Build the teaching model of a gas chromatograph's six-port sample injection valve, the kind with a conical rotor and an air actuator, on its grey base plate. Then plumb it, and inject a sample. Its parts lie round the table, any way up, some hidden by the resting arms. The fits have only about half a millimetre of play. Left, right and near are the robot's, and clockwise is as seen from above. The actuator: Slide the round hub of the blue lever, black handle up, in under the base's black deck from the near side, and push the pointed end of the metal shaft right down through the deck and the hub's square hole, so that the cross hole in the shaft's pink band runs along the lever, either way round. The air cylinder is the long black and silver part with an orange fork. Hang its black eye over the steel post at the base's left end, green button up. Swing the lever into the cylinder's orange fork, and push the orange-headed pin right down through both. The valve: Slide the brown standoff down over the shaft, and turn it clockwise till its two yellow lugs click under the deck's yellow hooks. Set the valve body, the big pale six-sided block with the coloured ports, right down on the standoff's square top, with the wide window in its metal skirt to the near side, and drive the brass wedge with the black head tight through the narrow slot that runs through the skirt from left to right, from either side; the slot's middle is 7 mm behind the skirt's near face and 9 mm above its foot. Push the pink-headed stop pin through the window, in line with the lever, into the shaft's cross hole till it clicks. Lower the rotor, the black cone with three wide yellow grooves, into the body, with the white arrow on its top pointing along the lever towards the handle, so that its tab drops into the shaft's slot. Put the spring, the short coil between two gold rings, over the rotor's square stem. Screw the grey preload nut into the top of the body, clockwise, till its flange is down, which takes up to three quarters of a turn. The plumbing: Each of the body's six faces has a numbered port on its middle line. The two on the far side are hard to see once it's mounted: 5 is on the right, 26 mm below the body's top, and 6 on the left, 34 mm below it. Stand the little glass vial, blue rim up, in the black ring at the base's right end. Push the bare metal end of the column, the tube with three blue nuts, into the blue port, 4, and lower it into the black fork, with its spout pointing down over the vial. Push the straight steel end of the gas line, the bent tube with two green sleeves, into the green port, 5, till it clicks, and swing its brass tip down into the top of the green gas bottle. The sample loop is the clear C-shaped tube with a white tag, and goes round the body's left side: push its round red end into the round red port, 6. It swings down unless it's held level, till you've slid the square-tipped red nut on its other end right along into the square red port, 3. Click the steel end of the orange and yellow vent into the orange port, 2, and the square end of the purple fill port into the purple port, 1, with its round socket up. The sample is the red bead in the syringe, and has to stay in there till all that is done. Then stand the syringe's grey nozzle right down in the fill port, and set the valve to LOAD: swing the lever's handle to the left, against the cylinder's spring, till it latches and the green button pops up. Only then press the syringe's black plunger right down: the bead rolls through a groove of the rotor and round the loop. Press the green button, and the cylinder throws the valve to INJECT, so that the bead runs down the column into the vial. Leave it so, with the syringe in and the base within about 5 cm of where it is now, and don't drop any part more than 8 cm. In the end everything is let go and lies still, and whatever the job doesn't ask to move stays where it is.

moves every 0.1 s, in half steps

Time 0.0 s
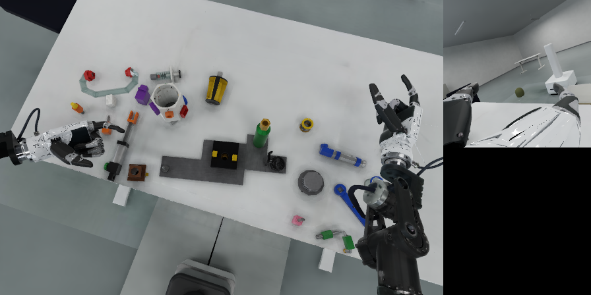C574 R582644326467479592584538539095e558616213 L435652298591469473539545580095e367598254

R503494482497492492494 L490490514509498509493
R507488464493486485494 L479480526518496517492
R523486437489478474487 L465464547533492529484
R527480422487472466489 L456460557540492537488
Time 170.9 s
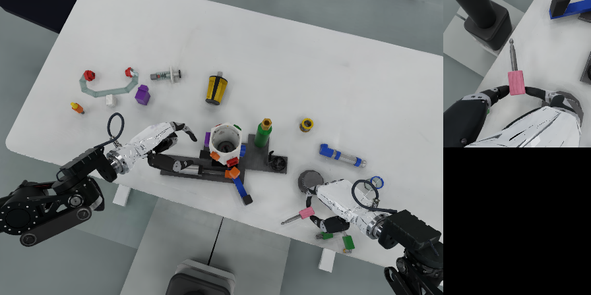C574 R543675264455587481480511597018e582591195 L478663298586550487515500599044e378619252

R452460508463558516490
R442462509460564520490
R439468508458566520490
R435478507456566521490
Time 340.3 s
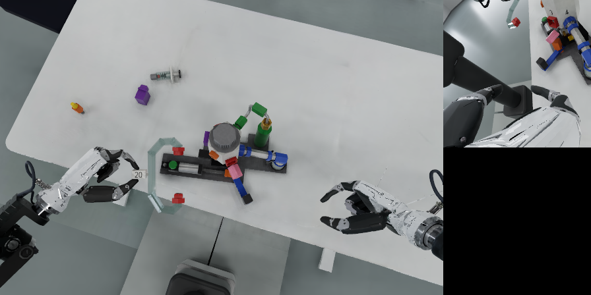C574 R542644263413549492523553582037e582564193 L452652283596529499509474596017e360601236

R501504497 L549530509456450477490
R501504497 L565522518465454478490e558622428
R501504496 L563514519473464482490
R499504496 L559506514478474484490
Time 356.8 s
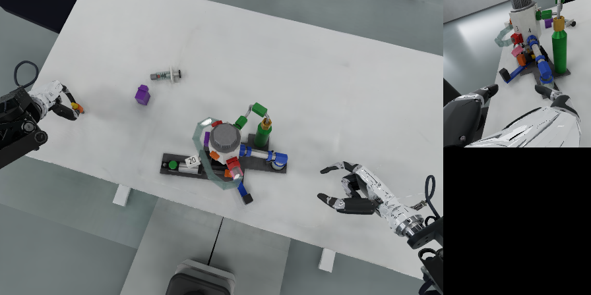C574 R547657277407533517527528592049e582586199 L401680333534594510458506590017e374590265

L500500500500500500488
L500500500500500500488
L500480500
L502460499
L499452504
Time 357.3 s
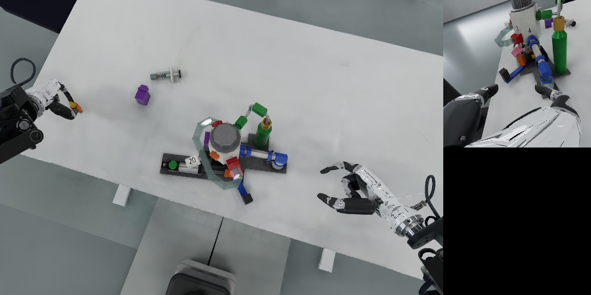C574 R547657277407533517527528592049e582586199 L401676332534594509458507590017e374587265

L498456507e496458501
L498470507
L506478513
L501494504
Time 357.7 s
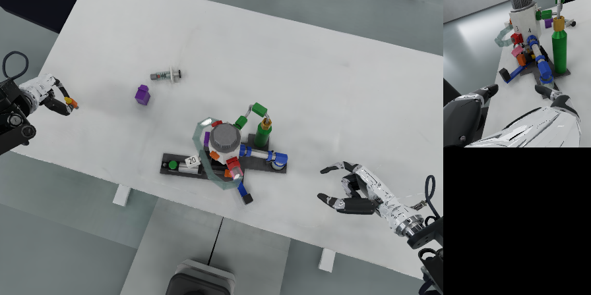C574 R547657277407533517527528592049e582586199 L401671332534594509458506590017e373583265

hold
hold
L508490487492496490490
L516484472485492480490
L522470453475488468490
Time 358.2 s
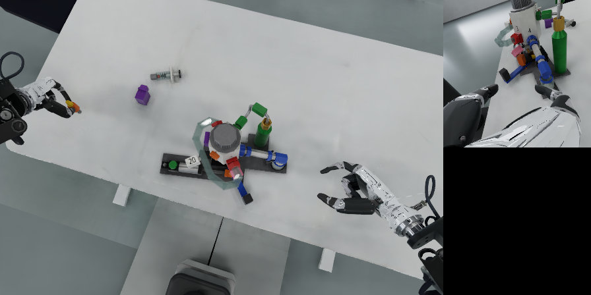C574 R547657277407533517527528592049e582586199 L404669328544590502456519587017e371580263

L528464438468484460490
L535454427461478452490
L539450415454474444490e478458465
L540452417452472444490e482464470
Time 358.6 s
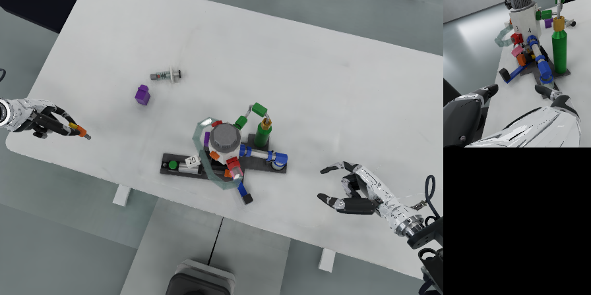C574 R547657277407533517527528592049e582586199 L413662310575564486458563566017e367574257

L549446433456468445490
L548460436453466448490
L546472436450466451490
L550480441448462452490
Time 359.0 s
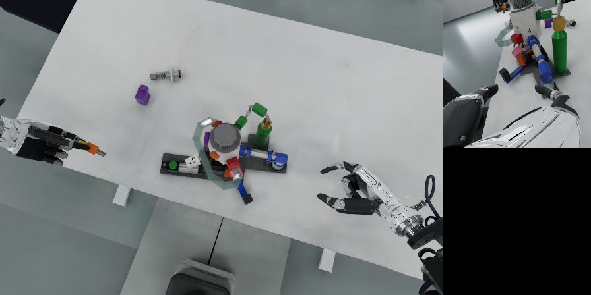C574 R547657277407533517527528592049e582586199 L426652297597525493478593529017e365572254

L554484440444458453490
L556488441443458456490
L560490446442458458490
L565496449441458461490
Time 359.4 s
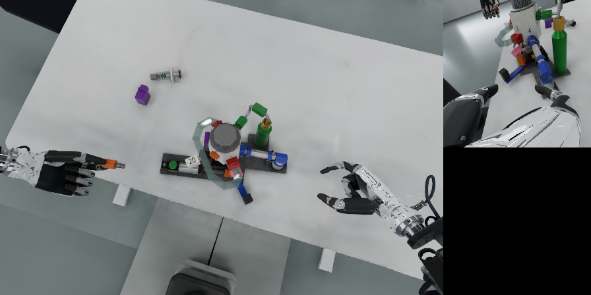C574 R547657277407533517527528592049e582586199 L439648287597494522509599487017e364575254

L566498453440458465490
L570502456438456466490e511526520
L571504460437456468490e514532523
L584496474437458470490
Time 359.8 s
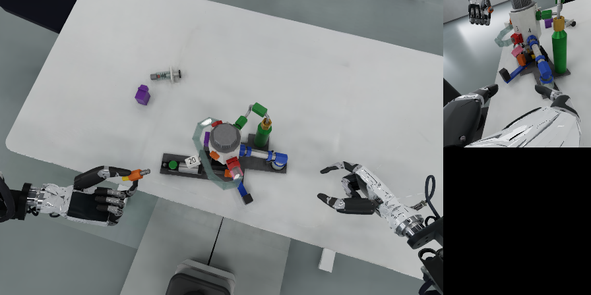C574 R547657277407533517527528592049e582586199 L453648280581490558542578455016e366581257

L582506475434460471490
L584512479432460472490
L587516484430462475490
L584514487436468477490
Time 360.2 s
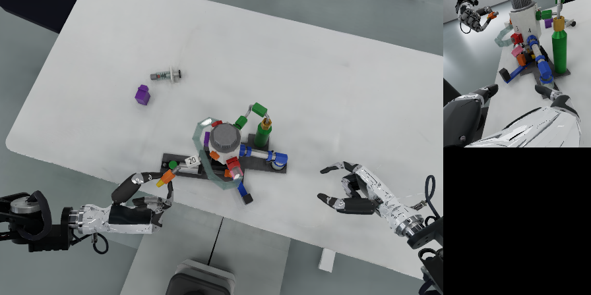C574 R547657277407533517527528592049e582586199 L469650279558512580570542443016e371594261

L577514489441470480490
L565512491453476484490
L554508492462482487490
L545504508479490492490
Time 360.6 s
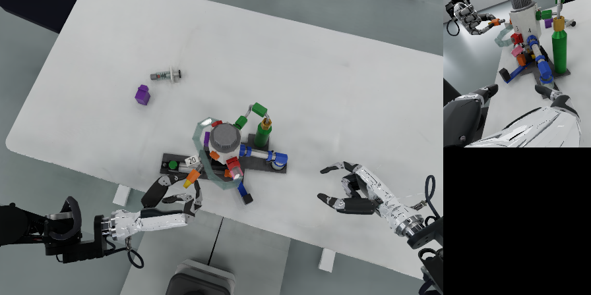C574 R547657277407533517527528592049e582586199 L481652280546532582583517447016e378604263

L539500521492498494490e516528497
L521500518e504518494
L502508499
L499504496
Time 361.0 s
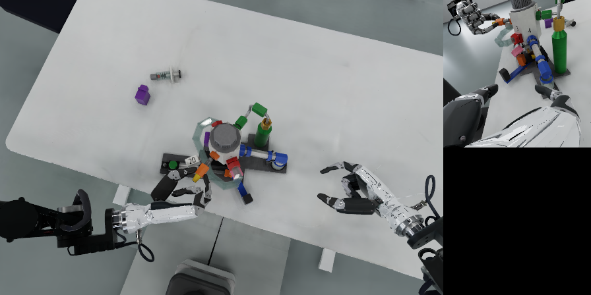C574 R547657277407533517527528592049e582586199 L484652282547533582584514447016e380607263

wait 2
L503502501
L506502504498502501490
L506502506
L507498508
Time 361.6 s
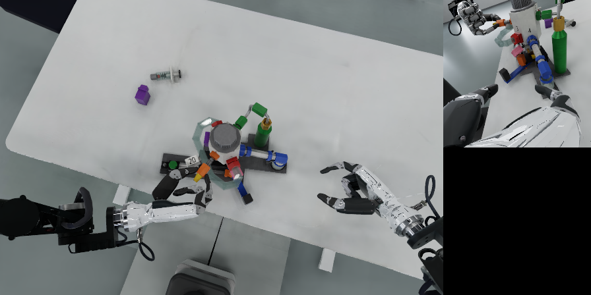C574 R547657277407533517527528592049e582586199 L485653283547534581583514446016e380607263

L506498506e497512491
L507498508e496512489
L503504503
L504500507
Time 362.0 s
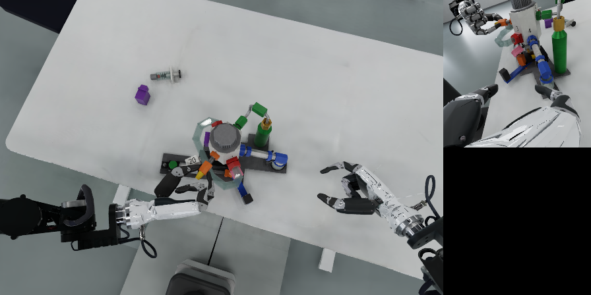C574 R547657277407533517527528592049e582586199 L486653284547534581583514446016e380609262

L504498507
L506498506
L506498506e499512492
L504498507e498512488
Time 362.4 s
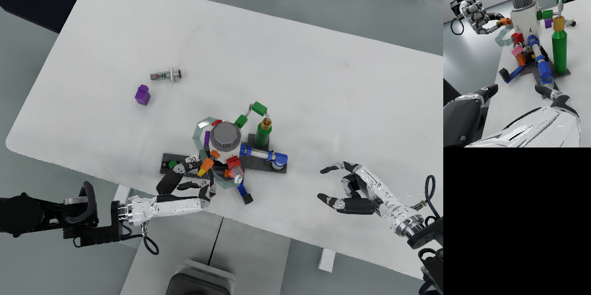C574 R547657277407533517527528592049e582586199 L487652285547534581583514446016e380610262

L503502503
L504500505
L506498506
L506498506
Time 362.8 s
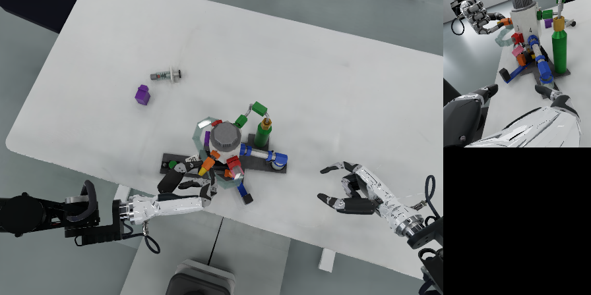C574 R547657277407533517527528592049e582586199 L487653286547534581583514446016e380611261

L504500507
L500500500
L500500500
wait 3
L501500502500500500514
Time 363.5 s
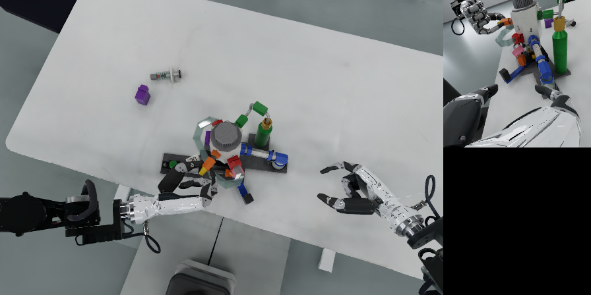C574 R547657277407533517527528592049e582586199 L487653286547534581583514446016e380611261

L501500502500500500511
L500500500500500500508
hold
hold
hold
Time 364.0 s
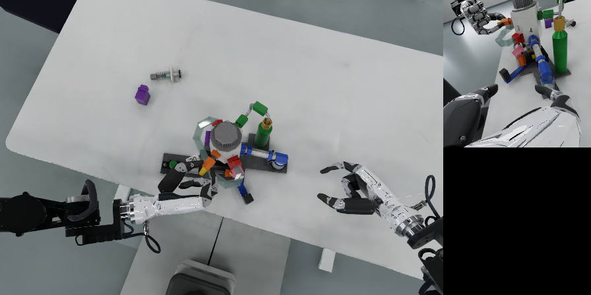C574 R547657277407533517527528592049e582586199 L487653286547534581583514446017e380611261

L499498496500500500526
L496496493500500500526
L496498495500500500514
L497502499
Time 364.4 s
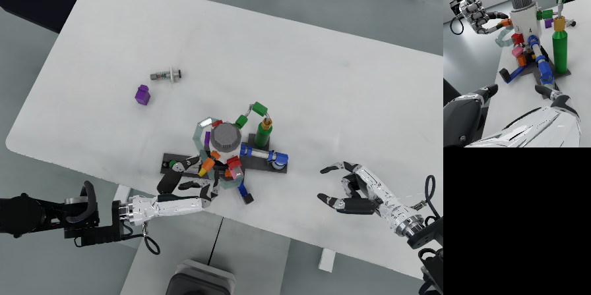C574 R547657277407533517527528592049e582586199 L487652285547534581583513446039e380611261

L495486491
L494468483
L493456479
L494452481e479490486
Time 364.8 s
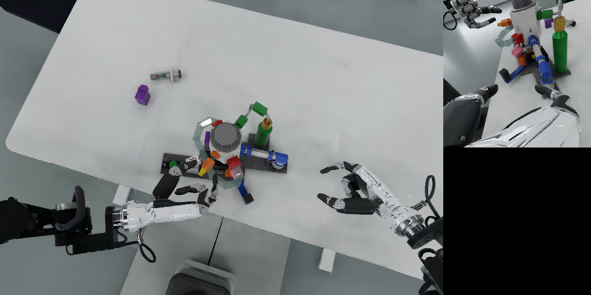C574 R547657277407533517527528592049e582586199 L487645282547534581583514446039e378608261

L496472489e485498486
L494500489
L497504497
hold
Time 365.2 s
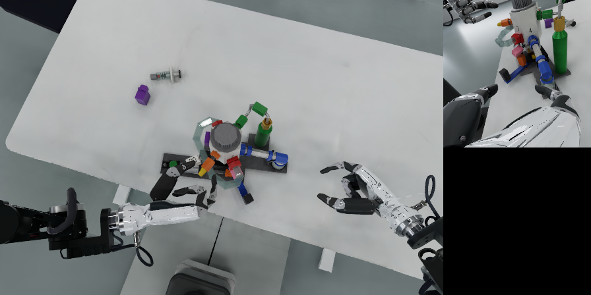C574 R547657277407533517527528592049e582586199 L486643281547534581583514446040e376608259

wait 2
L482500516501498502500
L466498537501494502500
L442500566501488504500
L430504580500484506500
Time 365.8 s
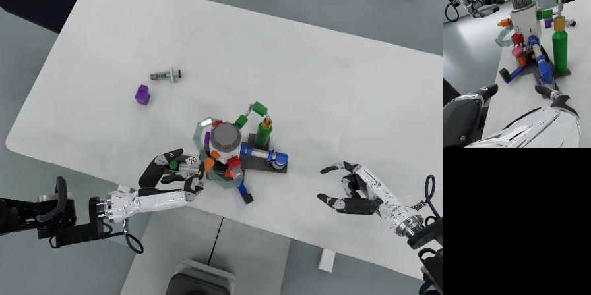C574 R547657277407533517527528592049e582586199 L480643287544535583585514449040e373604259

L419520592503482508500
L417534593503484508500e477490476
L416552591501484508500e485508475
L419572580499482509500
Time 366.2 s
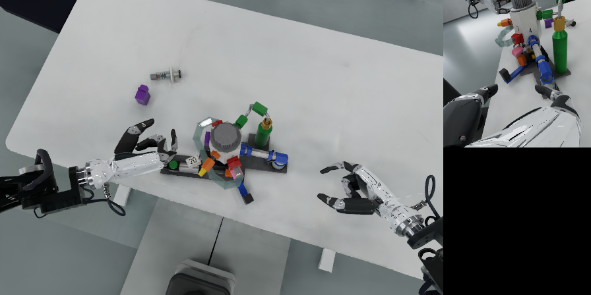C574 R547657277407533517527528592049e582586199 L462650308531536588590519461040e369601255

L425574580500484506500
L433574577501486504500
L440580568499486504500
L450584559499488503500e530564490
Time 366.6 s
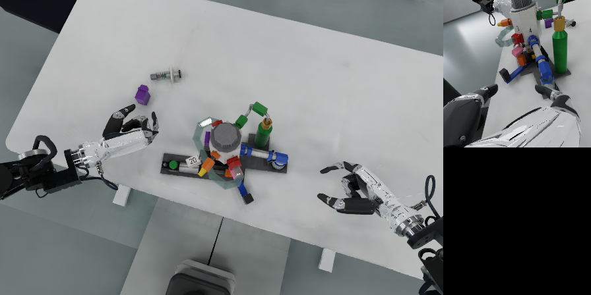C574 R547657277407533517527528592049e582586199 L448665324521535591593523470040e372607255

L461574549501492502500e534566487
L465576533496492501500
L477554527498492501500
L485534524
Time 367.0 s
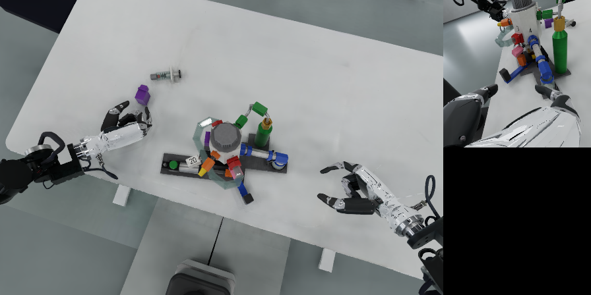C574 R547657277407533517527528592049e582586199 L441677331515536592594525475040e377616254

L496518512
L502504506e506512494
L504498501e501508491
L503504495
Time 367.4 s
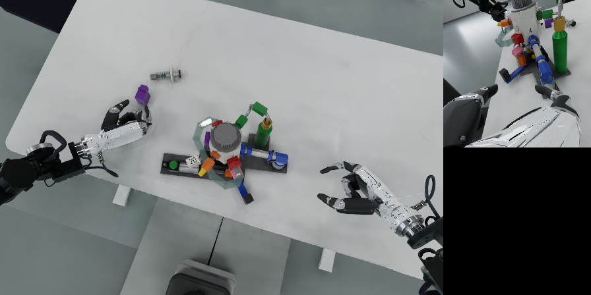C574 R547657277407533517527528592049e582586199 L440679332515536592594525475040e380619254

hold
hold
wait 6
L501508516
L504514532
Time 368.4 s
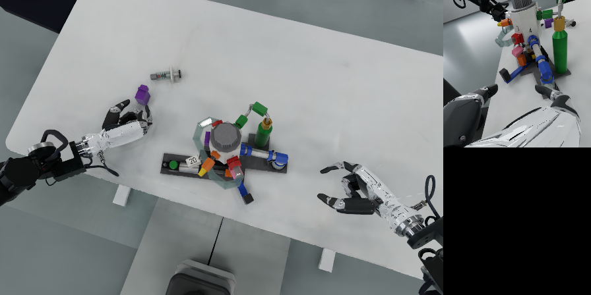C574 R547657277407533517527528592049e582586199 L440681334515536592594524475040e381619254

L508512535
L510510530
L508504516
L506500506
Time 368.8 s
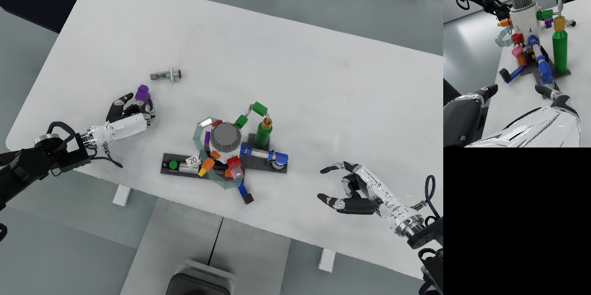C574 R547657277407533517527528592049e582586199 L442682339515536592594524475040e387621257

L501502504500498500483
L500502506500498500483
L501500504500500500468
L501500502500500500476
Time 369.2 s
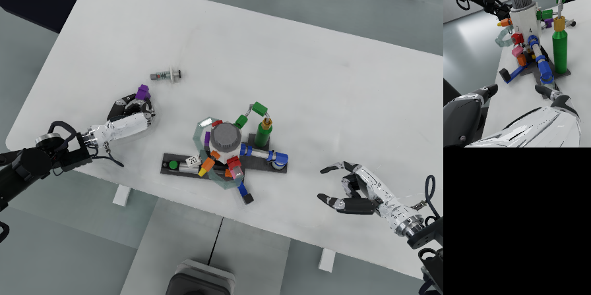C574 R547657277407533517527528592049e582586199 L442683340515536592594524476025e388622258

L501500502500500500481
L499500503500500500481
L498500501500500500481
L500480500
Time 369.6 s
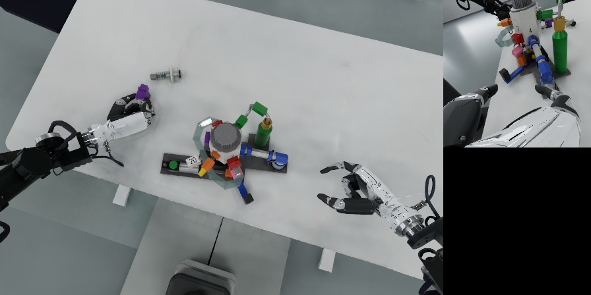C574 R547657277407533517527528592049e582586199 L442682340515537592594524475025e387621258

L500460500
L492454503e465486484
L492462501e469490483
L494486494
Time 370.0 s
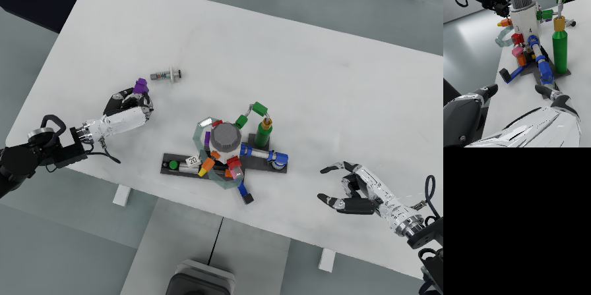C574 R547657277407533517527528592049e582586199 L443674340515536592594524476025e382619256

L493496498
L494500502
hold
hold
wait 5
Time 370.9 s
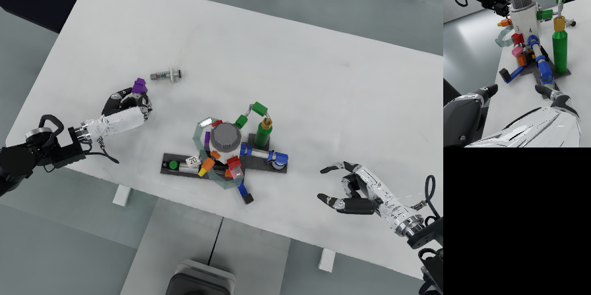C574 R547657277407533517527528592049e582586199 L442674340515536592594524476025e381618256

hold
L511490494508510512490
L522480489516520524490
L533464485529530537490
L539456483537538547490
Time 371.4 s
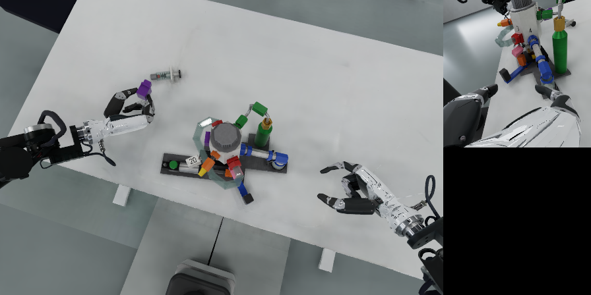C574 R547657277407533517527528592050e582586199 L447670336524527593581548466025e379614257

L534454489542540549490
L526454496546538550490
L521458499553536552490
L518458503557536551490
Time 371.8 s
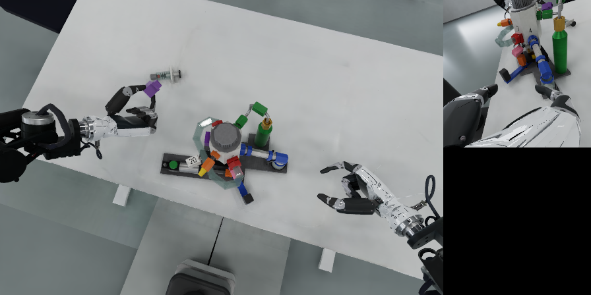C574 R547657277407533517527528592050e582586199 L452664335541510591550581469024e377606261

L516458505558534548490
L518456509561534549490
L518456509562536547490
L518454511563536544490
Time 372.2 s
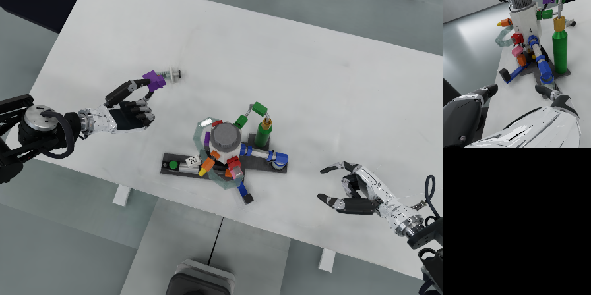C574 R547657277407533517527528592050e582586199 L455657335563492577511599501024e376599264

L520462508563538542490
L525466504562540541490
L523474501558542540490
L527478497558544540490
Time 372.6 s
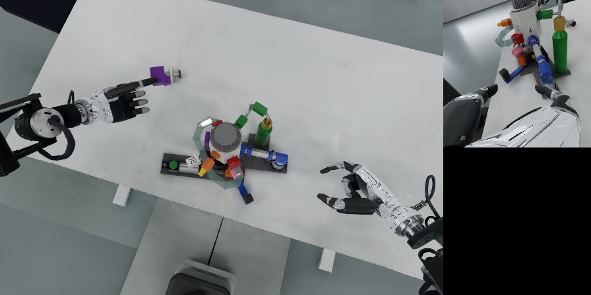C574 R547657277407533517527528592050e582586199 L459651336589488544486585551024e378594267

L524488496556546542490
L524498490554548543490
L523510486550552542490
L520520485548552543490
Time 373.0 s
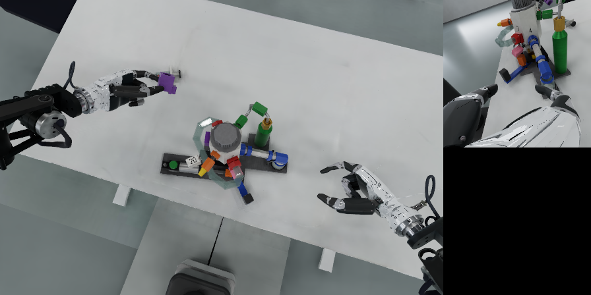C574 R547657277407533517527528592050e582586199 L462653333599507512486558580024e380591270

L513526487547552546490
L510530486543554547490
L501534491542554549490
L497538491540556550490
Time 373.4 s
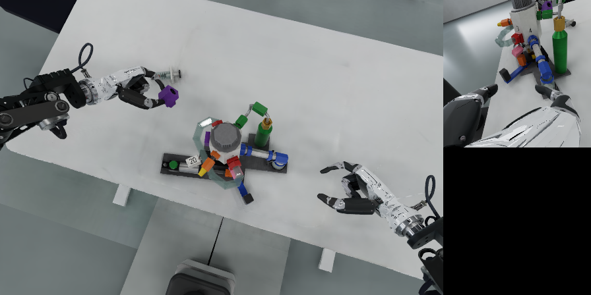C574 R547657277407533517527528592050e582586199 L461662330585548479510523597024e386588274

L490536495540556550490
L487534500537556549490
L483530506536558551490
L480526511536558551490
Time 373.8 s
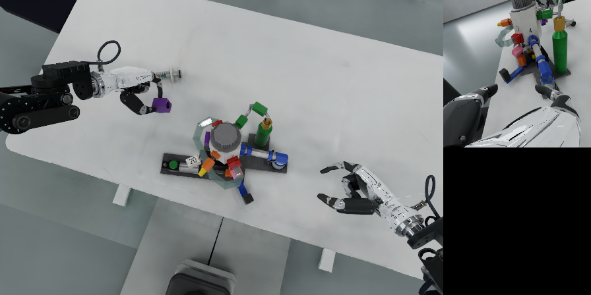C574 R547657277407533517527528592050e582586199 L455671330547583469544508589024e393584278

L478518518535558549490
L477514520533560550490
L479506526533558548490
L484500528532556544490e535488510
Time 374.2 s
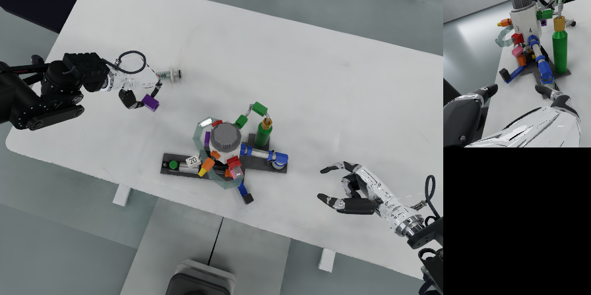C574 R547657277407533517527528592050e582586199 L448674335501598482575511565024e401581281

L489504525524544534490e527498506
L490514516515532527490
L496526506507518515490
L504532501503506503490
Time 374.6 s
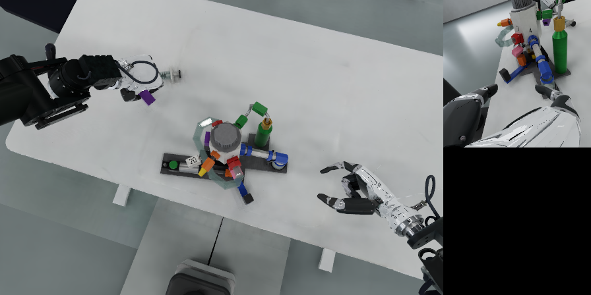C574 R547657277407533517527528592050e582586199 L446677339484599494584517552024e406582281

L501532496
L500526494
L501514496
L501508496
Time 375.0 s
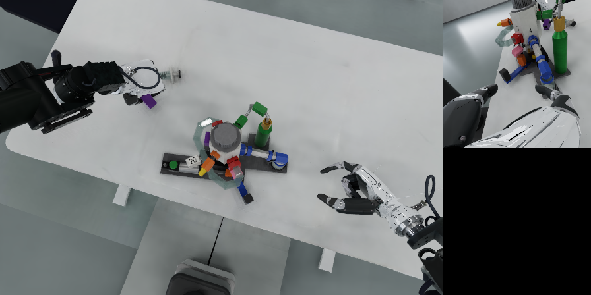C574 R547657277407533517527528592050e582586199 L446680339484598494584517552024e407585282

L501504497
L501504497
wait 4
L500500500500500500514
L500500500500500500510
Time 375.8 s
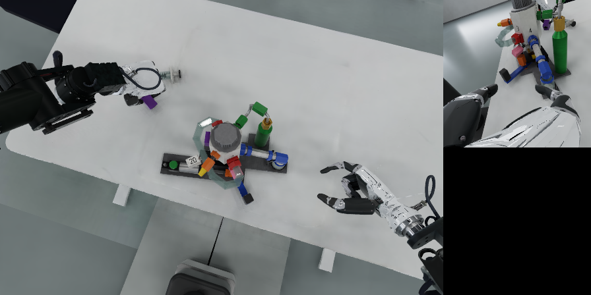C574 R547657277407533517527528592050e582586199 L447681338484598494584517551025e407585282

L500500500500500500508
hold
hold
hold
L500496500500500500525
